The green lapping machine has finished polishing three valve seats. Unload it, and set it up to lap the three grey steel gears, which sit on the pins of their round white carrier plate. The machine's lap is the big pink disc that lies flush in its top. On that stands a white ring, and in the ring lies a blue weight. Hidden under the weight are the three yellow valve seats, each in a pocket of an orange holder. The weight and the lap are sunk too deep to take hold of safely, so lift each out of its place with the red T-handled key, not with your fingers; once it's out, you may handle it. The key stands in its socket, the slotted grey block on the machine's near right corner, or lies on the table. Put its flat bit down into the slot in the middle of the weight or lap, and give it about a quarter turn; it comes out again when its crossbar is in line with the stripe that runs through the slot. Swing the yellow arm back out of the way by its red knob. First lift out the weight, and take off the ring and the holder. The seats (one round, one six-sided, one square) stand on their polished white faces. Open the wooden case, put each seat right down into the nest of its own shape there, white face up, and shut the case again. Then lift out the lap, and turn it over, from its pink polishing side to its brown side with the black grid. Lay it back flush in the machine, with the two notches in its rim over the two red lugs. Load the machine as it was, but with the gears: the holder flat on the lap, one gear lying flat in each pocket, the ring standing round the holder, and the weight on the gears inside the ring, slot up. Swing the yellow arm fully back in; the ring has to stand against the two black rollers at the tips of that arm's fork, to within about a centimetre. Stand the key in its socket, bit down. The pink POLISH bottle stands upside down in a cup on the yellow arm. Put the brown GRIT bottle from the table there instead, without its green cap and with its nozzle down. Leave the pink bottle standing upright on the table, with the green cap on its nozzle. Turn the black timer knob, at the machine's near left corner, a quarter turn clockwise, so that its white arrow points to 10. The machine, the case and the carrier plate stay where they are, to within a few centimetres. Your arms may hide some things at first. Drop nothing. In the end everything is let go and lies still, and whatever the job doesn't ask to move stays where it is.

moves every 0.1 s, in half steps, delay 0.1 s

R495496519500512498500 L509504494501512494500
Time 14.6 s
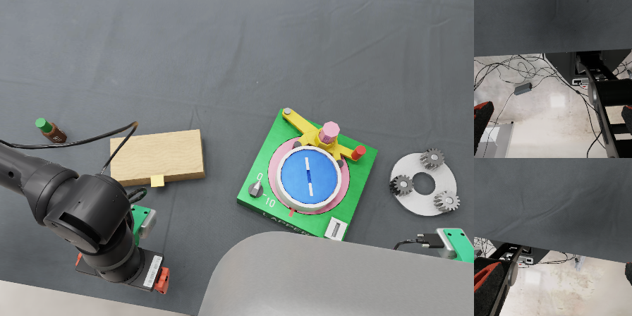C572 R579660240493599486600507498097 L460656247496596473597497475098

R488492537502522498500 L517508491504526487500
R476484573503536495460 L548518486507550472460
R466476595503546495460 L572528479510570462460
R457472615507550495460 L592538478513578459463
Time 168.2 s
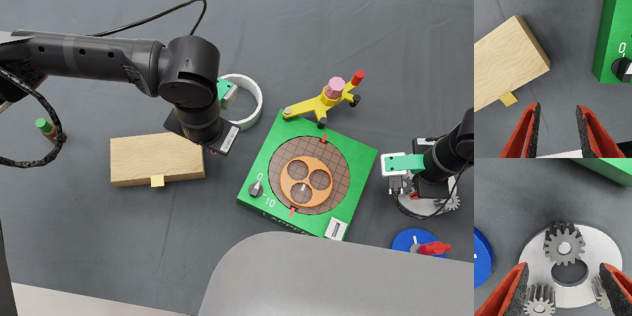C572 R588681294501600500505500600057 L487655303501600499590499456027

R495504505
R495502505
R495502505
R497500505
R497500505
R496500503
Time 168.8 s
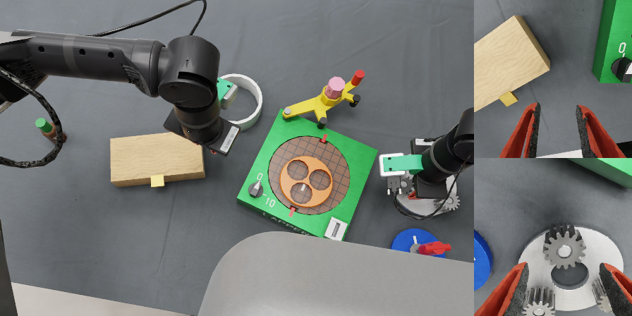C572 R588681294501600500505500600057 L487655303501600499590499456027

hold
hold
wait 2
R500518500
R500534498
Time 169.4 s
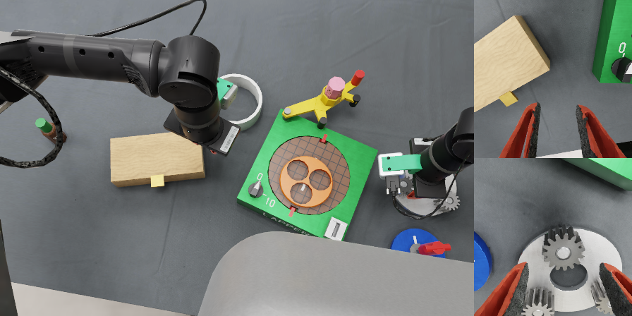C572 R588683295501600501505499600057 L487655303501600499590499456027

R499548492
R497550492
R497538494
R497526496
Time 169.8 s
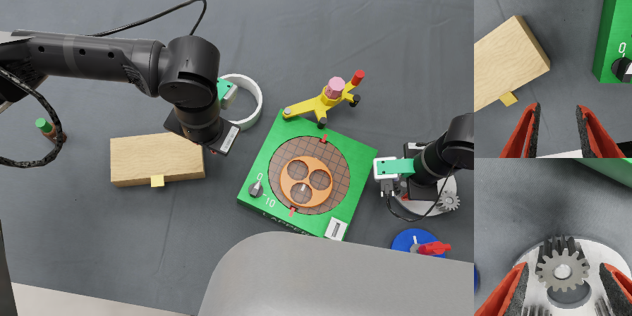C572 R588690295501600501505499600057 L487655303501600499590499456027

R498514498498498500471
R500506498498500500471
R497502496500500500483
R498502498500500500487
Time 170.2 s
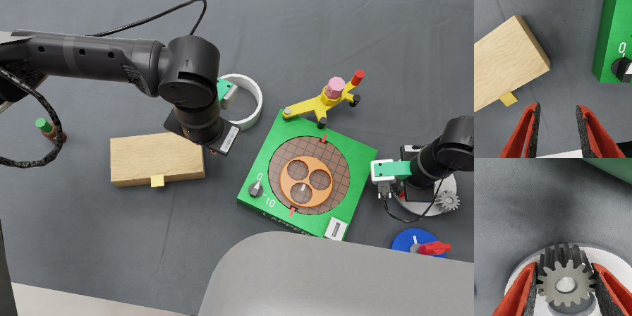C572 R588691295501600500505500600042 L487655303501600499590499456027

R500502498500500500487
R500502498500500500487
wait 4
R502492500
R502480500
R504466501
R500454502
R491442506
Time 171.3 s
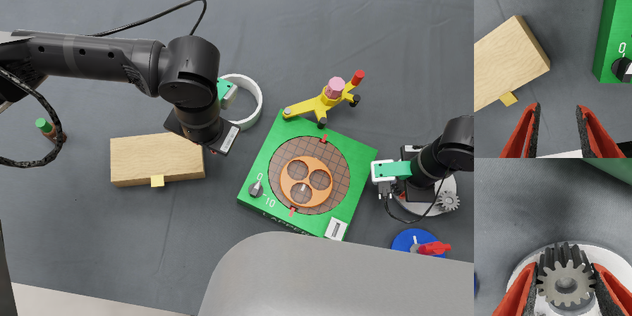C572 R587689294501600500504500600042 L487655303501600499590499456027

R485438509
R446434514502502502490
R412432517502504500490
R374436522502500502490
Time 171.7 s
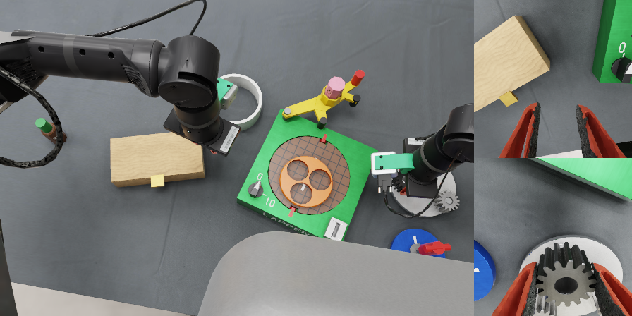C572 R580679295501600499510501600042 L487655303501600499590499456027

R356442525504498501490
R350452524
R348460522502498500490
R347472517
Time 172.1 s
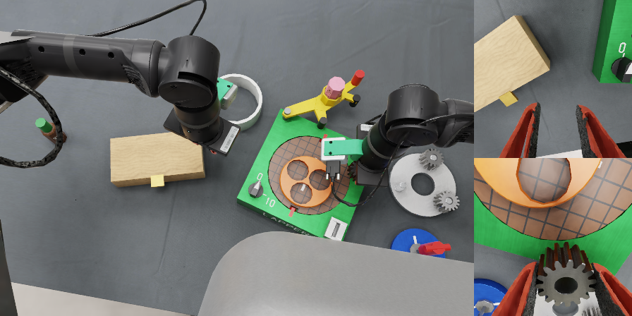C572 R554672298500600500513500599042 L487655303501600499590499456027

R346480513502498500490
R381500504500500500490
R417514502
R469522499
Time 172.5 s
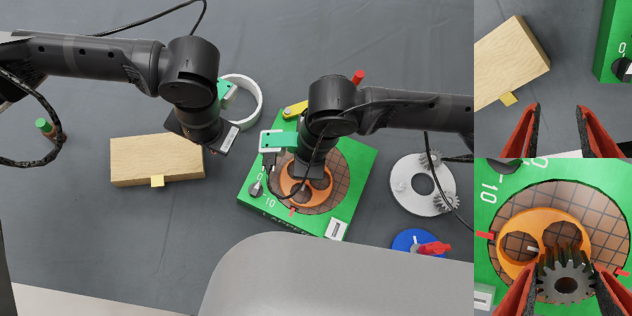C572 R530673300500600501513499599042 L487655303501600499590499456027

R502522500
R513512502
R513504506
R512496508
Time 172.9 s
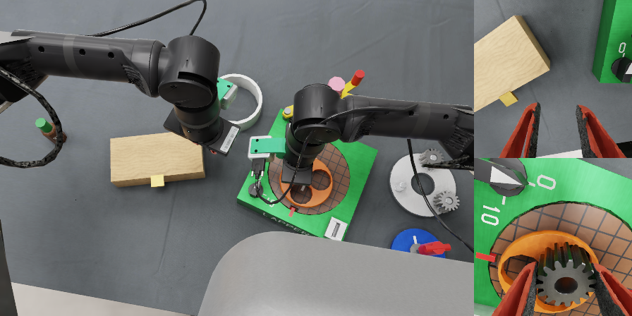C572 R530676299500600500513500599042 L487655303501600499590499456027

R510494508
R509494507
R509494507
R509494507
R507492507
R505494505
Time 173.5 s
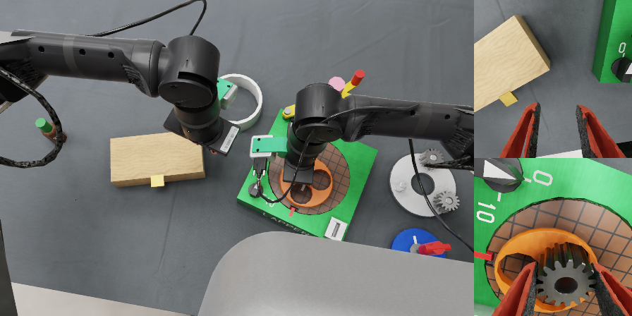C572 R531676300500600501513499599042 L487655303501600499590499456027

R502496502
hold
hold
R506506499
R512512500
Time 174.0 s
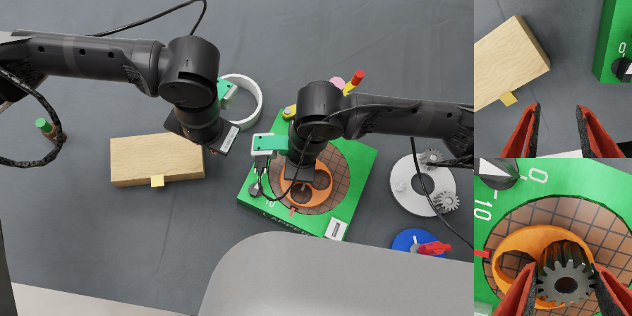C572 R531676300500600501513499599042 L487655303501600499590499456027

R510514498
R504514499
R498510498
R493508497
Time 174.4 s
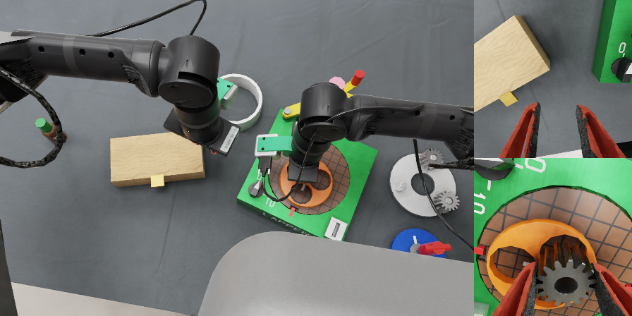C572 R533678300501600500514500599042 L487655303501600499590499456027

R493504497
R494504499
R496502499
R496502499
R496502499
R496502499
R498502498
R498502498
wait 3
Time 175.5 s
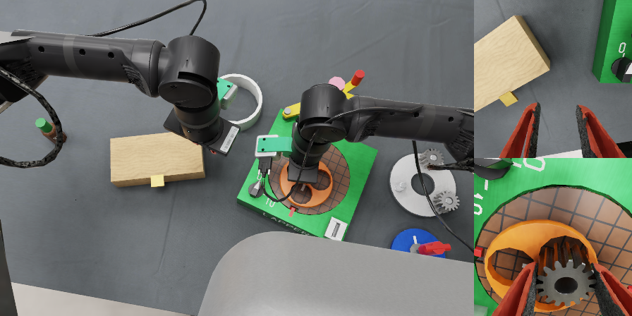C572 R533678300501600500514500599042 L487655303501600499590499456027

R496500501
R494502501
R496502501
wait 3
R498502500
R500504500
R500506500
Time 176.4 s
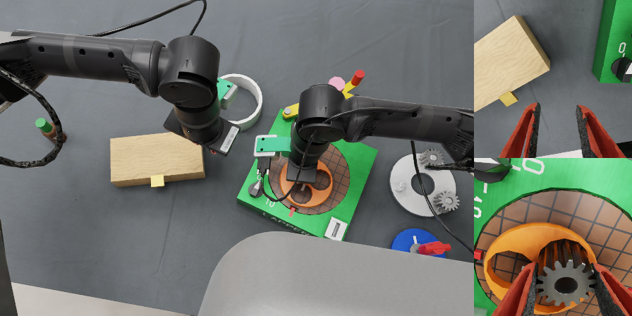C572 R533679300501600500514500599042 L487655303501600499590499456027

R500508500
R500508500
R498510498
R498506498
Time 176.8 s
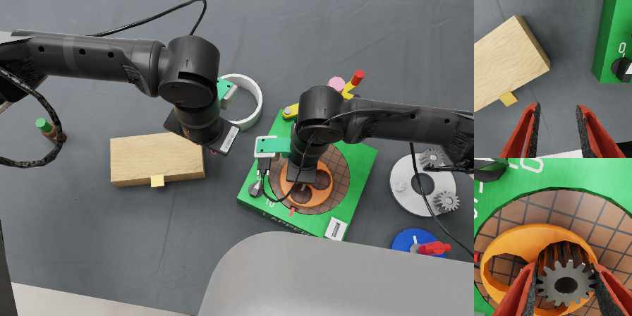C572 R533680300501600500514500599042 L487655303501600499590499456027

hold
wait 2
R500504498
R499506496
R499506496500500500514
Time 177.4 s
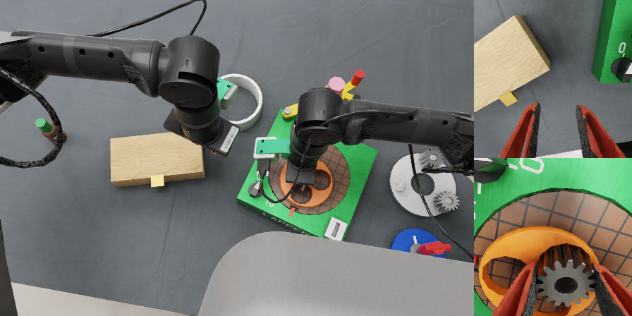C572 R533681300501600500514500599042 L487655303501600499590499456027

R500504498500502500509
R500502498500502500505
hold
hold
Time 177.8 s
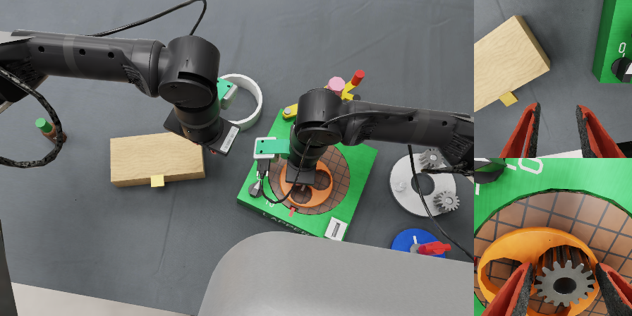C572 R533681300501600501514499599050 L487655303501600499590499456027

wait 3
R506486501
R511470504
R525456502
R541448501502500502500
R580460490503502506507
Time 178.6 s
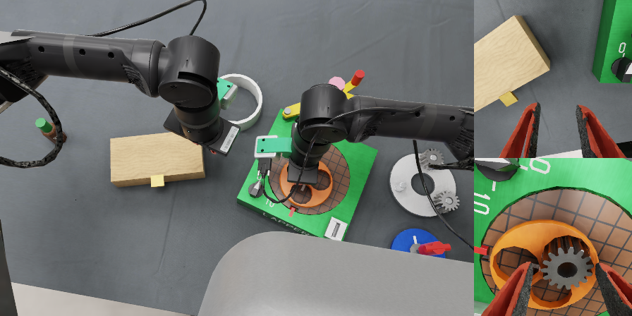C572 R534674299500600500512500599050 L487655303501600499590499456027

R613472484501502508507
R645486479499504506500
R659494479501508506500
R664502476501508506500
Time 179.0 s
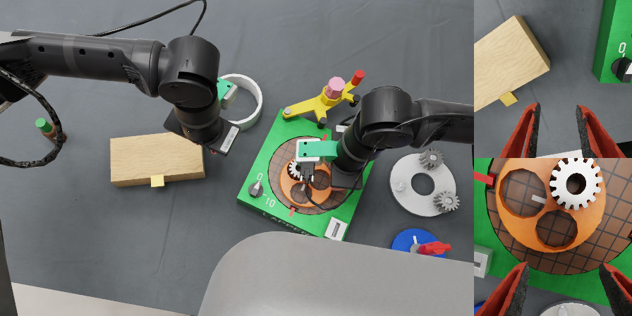C572 R554671295494600502511499599056 L487655303501600499590499456027

R666506473499508504500
R667512471499508504500
R665514469499508506500
R664522465499510506500
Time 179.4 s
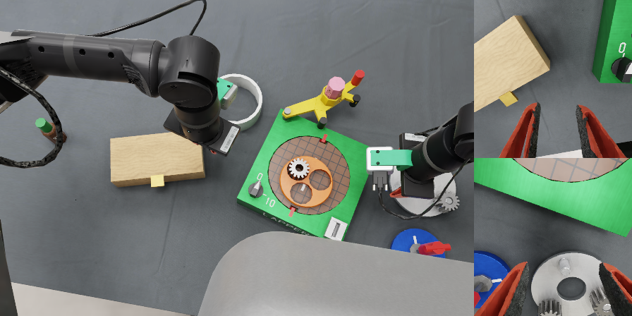C572 R583672291489599503509498600056 L487655303501600499590499456027

R666526463499510506500
R638532466497510507500
R611538471497512505500
R558534482496508503500
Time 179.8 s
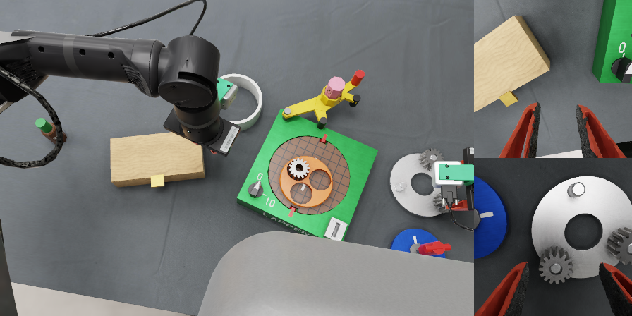C572 R607677287484599504511498599056 L487655303501600499590499456027

R517530491496506503500
R498518498
R496512499
R498506498
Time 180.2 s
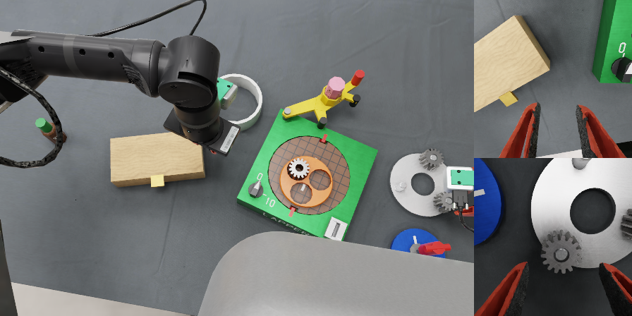C572 R609681286483599503514500599056 L487655303501600499590499456027

hold
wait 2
R498518498500498500500
R495536497
R495546495498496500500
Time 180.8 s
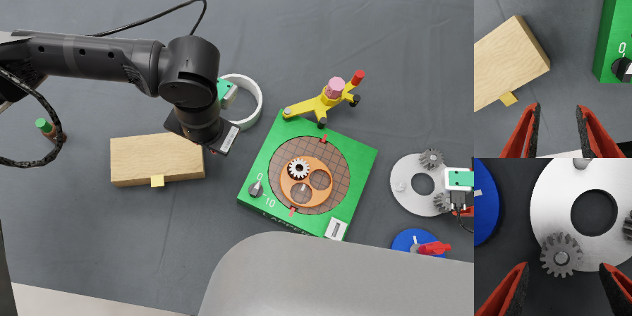C572 R609684286483599503514499599056 L487655303501600499590499456027

R495550495
R496538499
R496526499
R496512501500500500471
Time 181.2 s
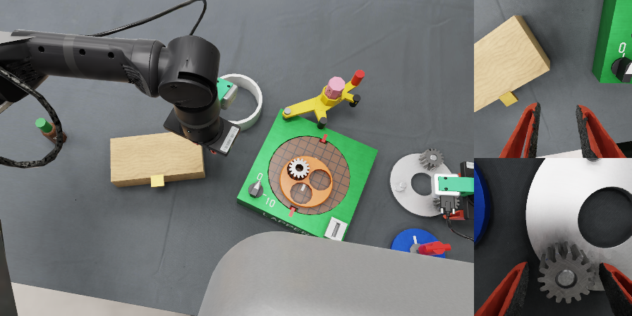C572 R609691286483599502512500599050 L487655303501600499590499456027

R498506500500500500471
R500502500500500500484
R500500498500500500487
R500502498500500500487
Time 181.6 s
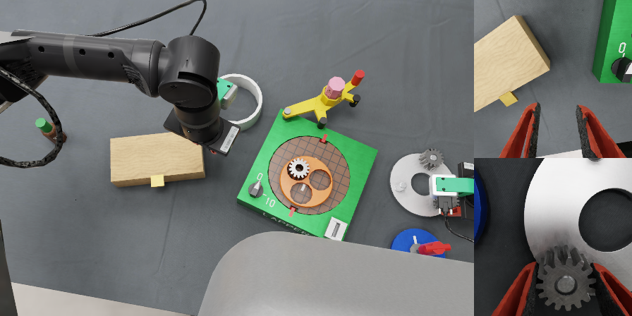C572 R608691286483599502512500599042 L487655303501600499590499456027

R500502498500500500487
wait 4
R502492500
R502482500
R504468501
R500456502
R497446507
R493444507
R455440510502482500490
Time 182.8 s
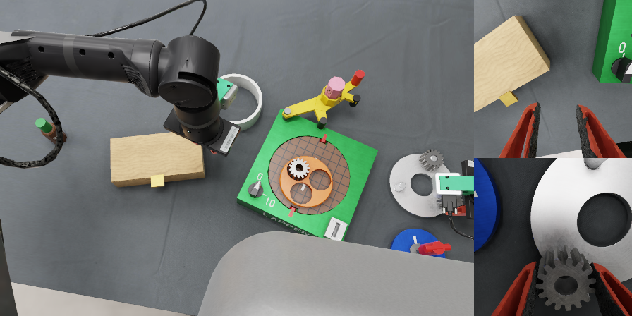C572 R607685285483599501511501599042 L487655303501600499590499456027

R421438512502464500490
R385442516504454501490
R361444518505450503490
R356450515502450502490
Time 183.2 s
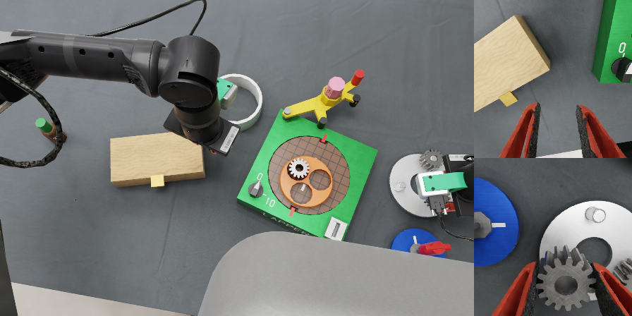C572 R591676286484599497487501599042 L487655303501600499590499456027

R356454515502452502490
R354460515502452502490
R352464514502452502490
R350470514502452502490
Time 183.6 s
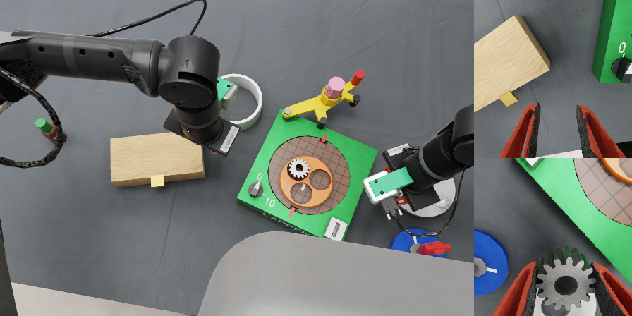C572 R565670287484598492458500591042 L487655303501600499590499456027

R350474514502452500490
R353482507502450500490
R356488501502446500490
R396502498500456500490
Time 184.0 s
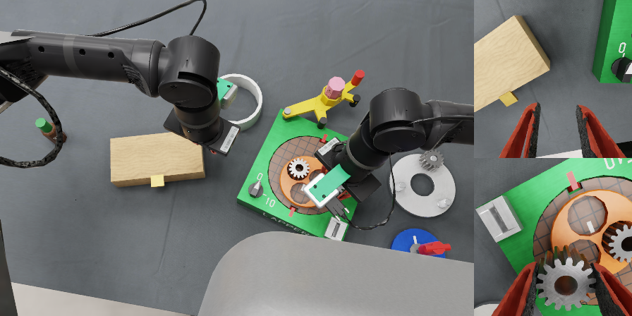C572 R539669289488599489430499572042 L487655303501600499590499456027

R434516495500466500490
R479522498500484500490
R506520501
R513508504
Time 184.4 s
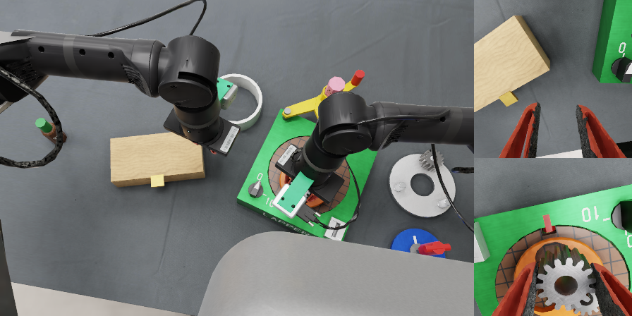C572 R531673288488598487420499560042 L487655303501600499590499456027

R513502506
R510498508
R507496507
R507494507
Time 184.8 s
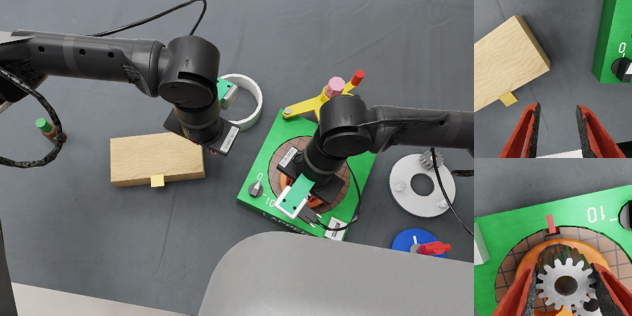C572 R532674288488598486421499561042 L487655303501600499590499456027

R507494507
R507494507
R507494507
R505494505
R503494506
R503496504
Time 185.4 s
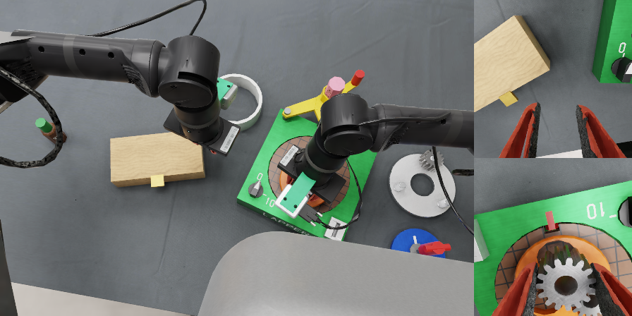C572 R532674289489599487421499561042 L487655303501600499590499456027

hold
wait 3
R503506495
R505512493
R505522493
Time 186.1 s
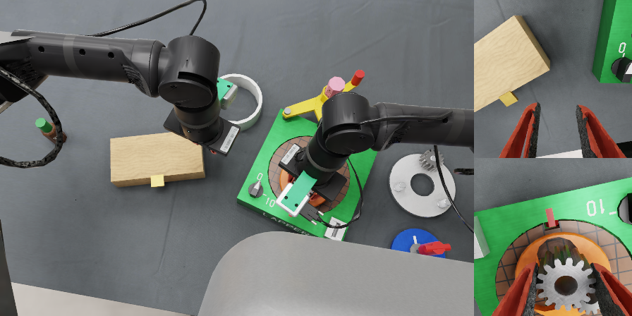C572 R533674289489599487421499561042 L487655303501600499590499456027

R505526495
R499520494
R495514495
R494510499
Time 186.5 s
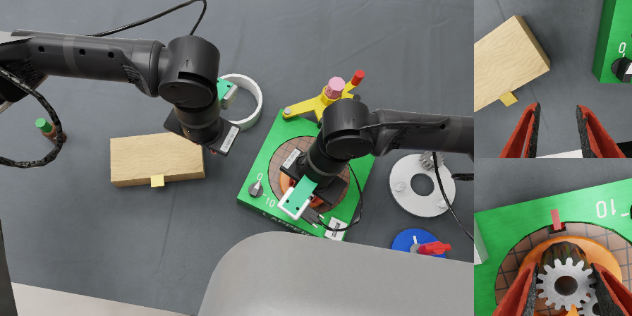C572 R533677288489599487421499561042 L487655303501600499590499456027

R496508499
R496504499
R495504497
R496502499
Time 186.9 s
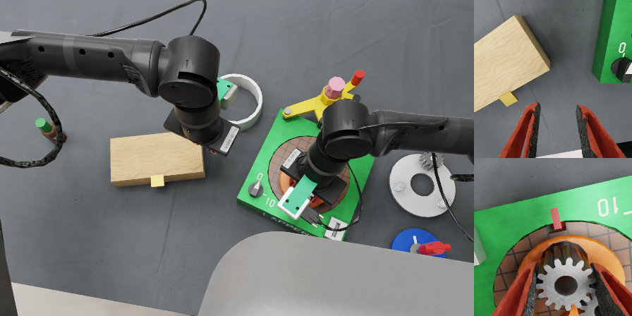C572 R533678288489599487421499561042 L487655303501600499590499456027

R495502497
R496502499
R496502499
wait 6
R500502502
hold
hold
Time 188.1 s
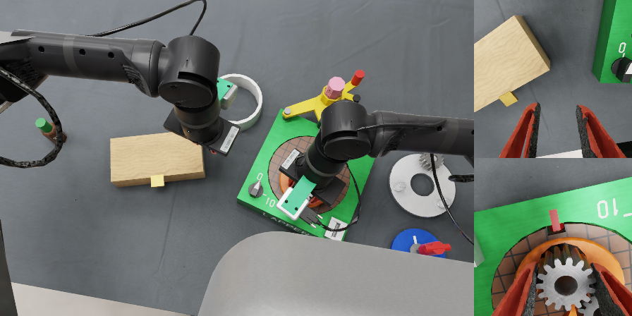C572 R533678288489599487421499561042 L487655303501600499590499456027

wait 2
R500502500
R500504500
R500506500
R500508498
R500510500
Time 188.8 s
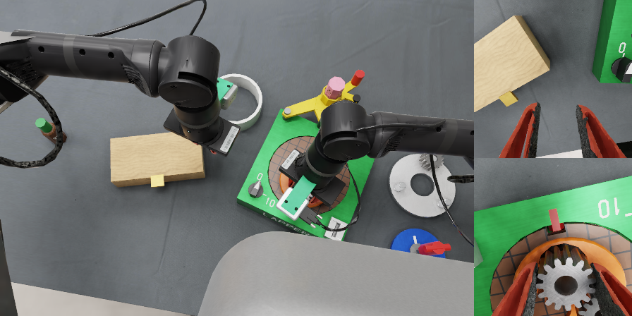C572 R533679288489599487421499561042 L487655303501600499590499456027

R500510500
R500506500
hold
hold
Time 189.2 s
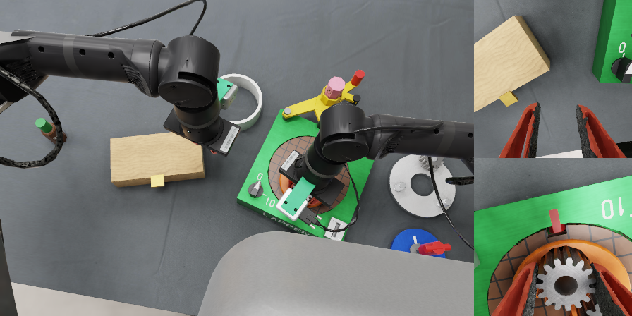C572 R533681288489599487421499561042 L487655303501600499590499456027

hold
R500502498
R499506496
R499506494500500500514
R499504496500500500509
R500502498500500500505
hold
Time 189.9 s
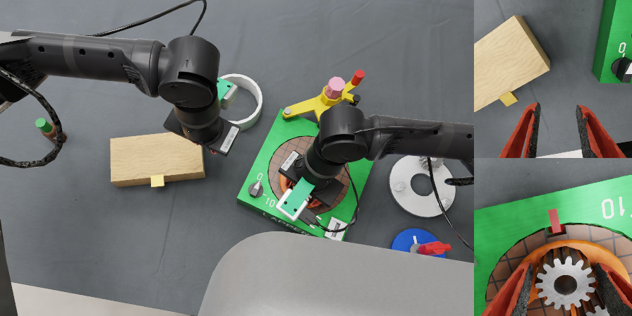C572 R533681288489599488421499561050 L487655303501600499590499456027

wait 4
R504486501
R509470505
R522456508500506498500
R535448514501516496500
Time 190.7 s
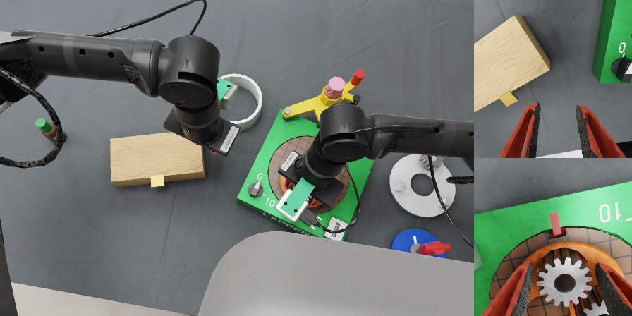C572 R534676288489599487422500563050 L487655303501600499590499456027

R575460525503532493507
R609472534505544491507
R639484539505550491500
R649490541503550491500
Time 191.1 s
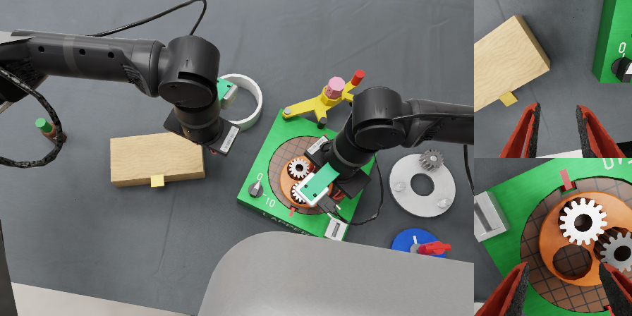C572 R549671293491599491439501579056 L487655303501600499590499456027

R655498542503550491500
R655502542503550493500
R655508540503550493500
R653510538503552491500
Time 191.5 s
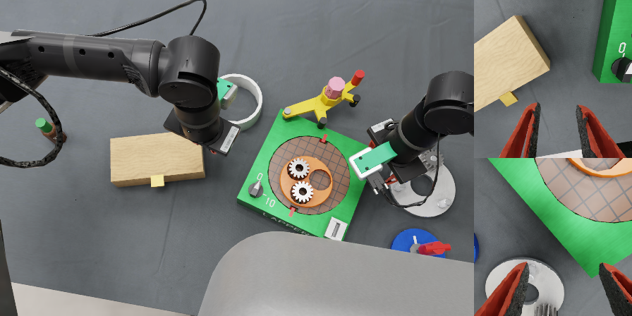C572 R576672300493600495466502594056 L487655303501600499590499456027

R648518533503552491500
R641526530503552491500
R615534521503552491500
R588538513503550491500
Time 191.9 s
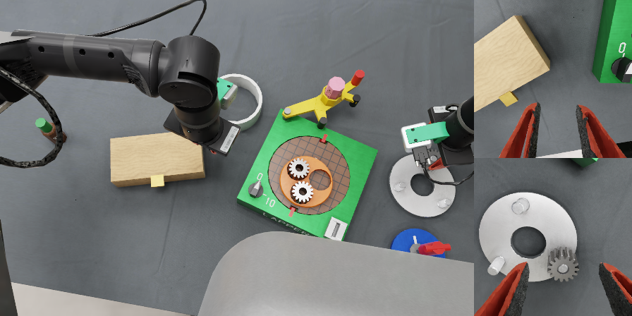C572 R601675308499600500501500600056 L487655303501600499590499456027

R541536503499528496500
R510530500498508500500
R498520498
R500512500
